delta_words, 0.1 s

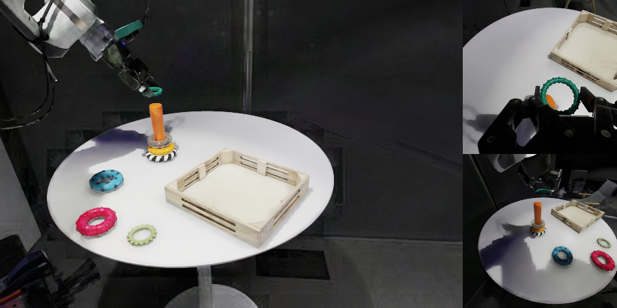R -240 286 912, 66 75 0, -4 4 -100, 65. Camera 531, 0 49 87, 100 0 0

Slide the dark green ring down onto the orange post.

R left 2 down 26 away 26 tipnear 3 cw 2 tipleft 2 close 41
